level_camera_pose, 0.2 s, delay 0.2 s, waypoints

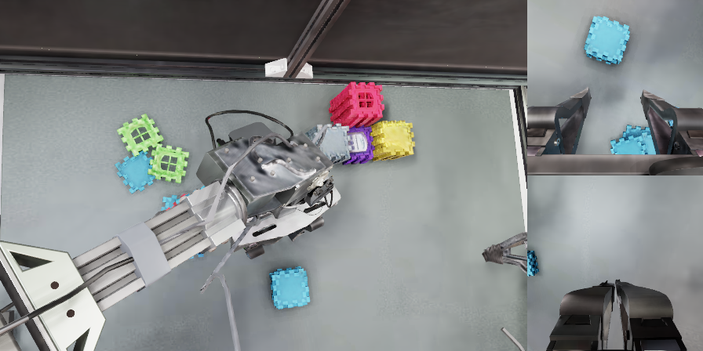R 448 608 10, -43 90 6, 90 43 7, 0. L 143 649 33, 4 95 -31, -90 -9 -42, 54. Camera 713, 20 96 17, 98 -20 0
R612652252457590506590543507000 L536662258504595469410491458054

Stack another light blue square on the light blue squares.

R612652252457590506590543506000 L525664274504595470427482434055
